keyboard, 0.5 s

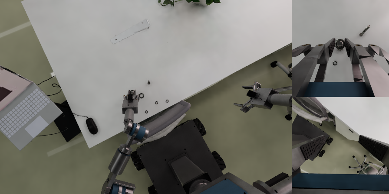R 486 974 149, -14 97 21, 46 -12 88, 93. L -96 1130 197, -2 80 60, 100 -1 4, 28. Camera 1205, -1 99 15, 100 1 0

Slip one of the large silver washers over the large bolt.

L> f35 x3
